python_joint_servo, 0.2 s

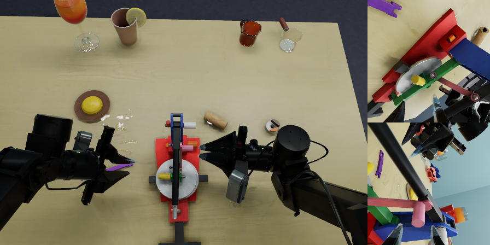R joints 12 116 51 55 -69 -78, 382 -59 112, 14 99 -6, 39 0 92, 24. L joints -11 98 67 -34 41 -75, 351 111 101, 18 -70 -69, 76 -36 55, 26. Camera 158 -11 746, 42 0 -91, -1 -100 0
right.servo_j([0.216, 2.029, 0.895, 0.960, -1.212, -1.368])
right.gripper.move(0.024)
left.servo_j([-0.198, 1.714, 1.173, -0.595, 0.711, -1.311])
left.gripper.move(0.026)

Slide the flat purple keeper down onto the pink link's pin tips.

right.servo_j([0.205, 2.027, 0.895, 0.944, -1.197, -1.383])
right.gripper.move(0.025)
left.servo_j([-0.176, 1.732, 1.191, -0.649, 0.658, -1.469])
left.gripper.move(0.027)
